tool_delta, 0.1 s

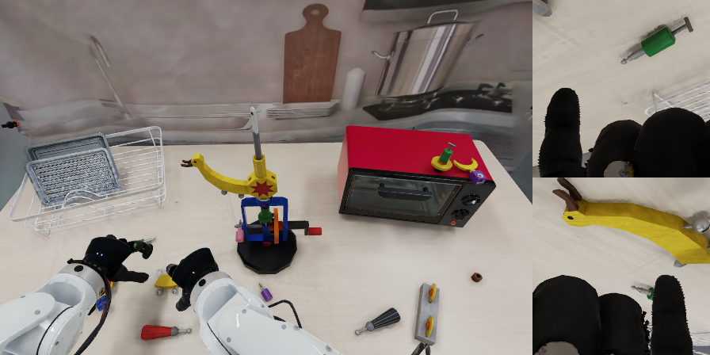R -198 634 267, -48 86 -14, 28 0 -96, 49, tips -21 -124 197, -14 -192 196, -4 -127 90, 6 -125 86, 10 -127 69. L -303 614 314, 32 94 8, -20 -2 98, 35, tips -31 136 191, -24 175 184, -11 134 94, -1 132 80, 10 126 67. Camera 697, -2 72 69, 100 3 0

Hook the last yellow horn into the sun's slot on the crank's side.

R500498500500500500499t500500500i500500500m500500500r500500500 L501501500500500500502t501501500i500500500r500500500
